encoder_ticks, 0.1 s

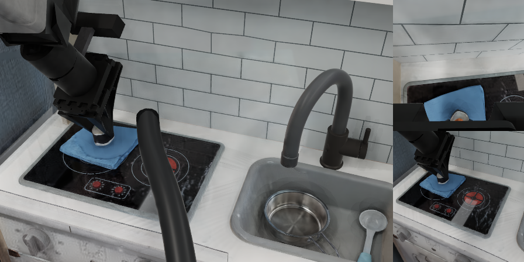R joints 16 113 73 -21 18 15, 425 79 101, 53 -17 -83, -11 -99 13, 26. Camera -118 -270 570, 76 26 -60, 32 -95 0
2230,3335,2879,1813,2250,2223,26

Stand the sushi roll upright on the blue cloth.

2232,3348,2888,1813,2248,2221,20
